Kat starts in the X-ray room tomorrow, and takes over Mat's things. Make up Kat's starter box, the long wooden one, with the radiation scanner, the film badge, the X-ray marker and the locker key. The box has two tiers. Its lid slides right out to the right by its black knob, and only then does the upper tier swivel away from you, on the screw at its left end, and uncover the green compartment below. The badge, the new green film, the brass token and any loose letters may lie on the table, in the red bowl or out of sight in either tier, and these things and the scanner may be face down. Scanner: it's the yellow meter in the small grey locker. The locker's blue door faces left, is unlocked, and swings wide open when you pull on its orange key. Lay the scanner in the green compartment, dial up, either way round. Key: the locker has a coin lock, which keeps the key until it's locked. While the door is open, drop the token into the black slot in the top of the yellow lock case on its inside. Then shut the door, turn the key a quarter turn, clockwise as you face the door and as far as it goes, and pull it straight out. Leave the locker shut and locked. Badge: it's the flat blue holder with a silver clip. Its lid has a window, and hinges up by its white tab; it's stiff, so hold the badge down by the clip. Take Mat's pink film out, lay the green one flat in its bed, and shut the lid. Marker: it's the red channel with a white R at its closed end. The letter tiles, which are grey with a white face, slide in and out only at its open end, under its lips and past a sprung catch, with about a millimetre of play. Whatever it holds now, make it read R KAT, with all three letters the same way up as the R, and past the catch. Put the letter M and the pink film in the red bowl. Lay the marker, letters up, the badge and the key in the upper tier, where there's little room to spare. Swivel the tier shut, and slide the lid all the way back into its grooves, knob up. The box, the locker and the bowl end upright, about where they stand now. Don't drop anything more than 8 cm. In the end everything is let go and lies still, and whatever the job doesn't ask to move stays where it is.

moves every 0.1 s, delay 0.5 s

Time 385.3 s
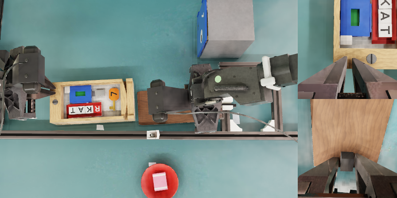C580 R524698281500600501493499600016 L439684287552585504505501400005

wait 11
L498501500
hold
hold
R502489500 L499502500
R506478501 L499503500
R505467503500499501490 L499504500
R502464506500497501490 L498504500
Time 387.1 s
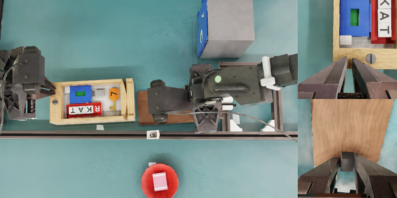C580 R525698281500600501492499600016 L439684287552585504505501400005

R499475506 L498503500
R496478508500498502490 L497503500
R493478510500498502490 L497504500
R493479511 L497503501
R491484511500498502490 L498503501
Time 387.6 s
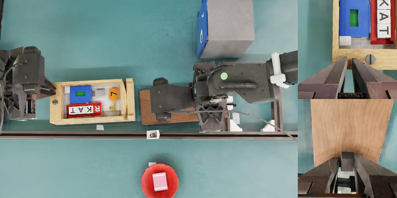C580 R527691281502600501490500599016 L439684287553585503505501400005

R490489512500496502490 L497504501
R490491513500496502490 L498503500
R492494510 L498503500
R493496509501499502490 L498503500
R493497509500498502490 L497504500
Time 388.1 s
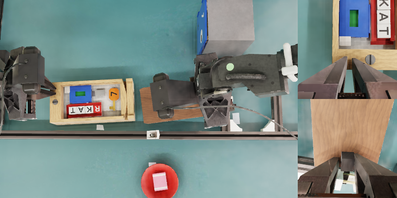C580 R527684284503600501485500599016 L439684287553585504505501400005

R492496510500497502490 L498503500
R491497511500498501490 L498503500
R492498510 L498503501
R495500507 L498503500
R497500504 L498503500
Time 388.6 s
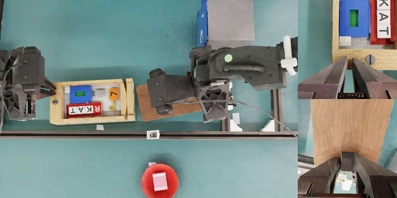C580 R525682286502600501479499598016 L439684287553585504505501400005

R497500503 L497503501
R497500503 L497504500
R497500503 L498503500
R497500503 L498503500
R498500502 L497504501
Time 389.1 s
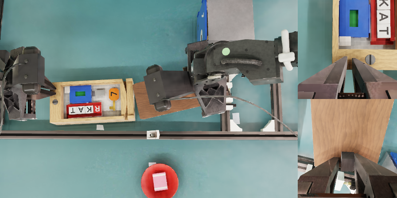C580 R523682288501600501477499597016 L439684287553585504505501400005

L498503500
L498503500
L498503500
L498503500
R500501500 L497504501
R499503499 L498503500
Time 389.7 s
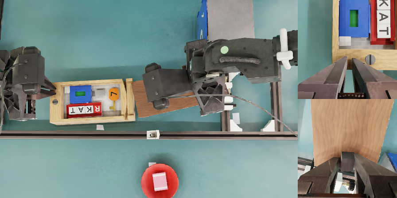C580 R522682289501600501477499597016 L439684287553585504505501400005

R499505499 L498503500
R499506498501500499490 L498503500
R500507498501500497490 L498503501
R500507498501500496490 L498503500
R500506498501500497490 L497503501
R500504498 L498503500
R501502497 L498503501
R502502497 L498503501
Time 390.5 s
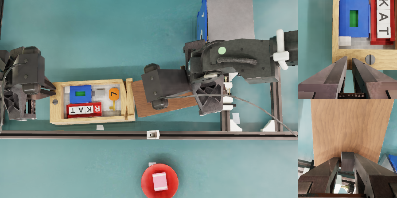C580 R522684290502600502477499597016 L439684287553585504505501400005

R502501497 L498503501
R502501497 L497504501
R501501497 L497504500
R502501497 L498503500
R501501497 L498503500
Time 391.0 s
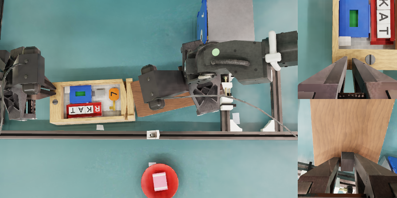C580 R522685290504600502477499597015 L439684287553585503505501400005

R501501498 L498503500
R501500498 L498503500
L498503500
L497504501
L498503500
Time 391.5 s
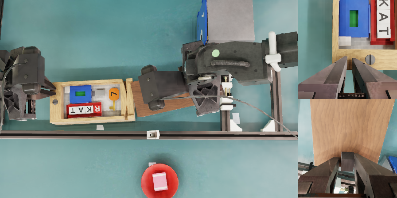C580 R522685290504600503478498597016 L439684287553585504505501400005

L498503501
R500500501500501498490 L498503500
R500500501500501496490 L498503501
R499500500500501497490 L498503501
L497503501
L498503501
R498499500 L498503501
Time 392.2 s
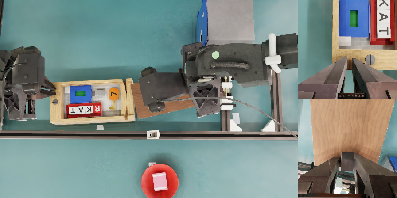C580 R522685289505600503477499597016 L439684287553585503505501400005

R497499500 L498503500
R498500500 L498503500
L497503501
L497504501
L497504500
